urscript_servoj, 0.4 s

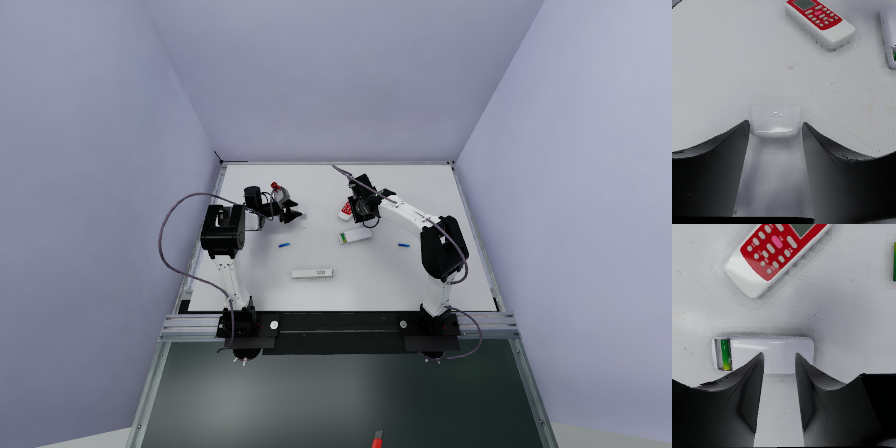R joints 32 108 83 -34 8 12, 384 -84 89, 50 15 -85, 30 -95 1, 28. L joints 0 120 57 38 64 25, 452 166 56, 41 -89 -21, -91 -41 -3, 48. Camera -171 21 957, 52 -1 -85, -1 -100 1
servoj([0.5623, 1.8904, 1.4411, -0.5862, 0.1390, 0.2108]) # right
rq_move(181) # right
servoj([-0.0050, 2.0967, 0.9969, 0.6552, 1.1088, 0.4404]) # left
rq_move(125) # left

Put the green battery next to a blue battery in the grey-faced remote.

servoj([0.4066, 1.8577, 1.3753, -0.4167, 0.0025, 0.0050]) # right
rq_move(180) # right
rq_move(140) # left
